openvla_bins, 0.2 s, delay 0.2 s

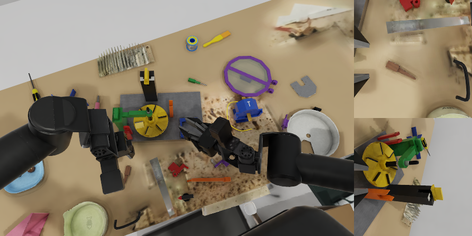R 30 25 745, -73 -40 55, 61 -74 28, 26. L -164 113 719, 6 40 92, -96 27 -6, 38. Camera 822, 0 -36 -93

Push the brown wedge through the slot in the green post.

128 128 128 128 128 128 64 128 136 139 133 136 162 90
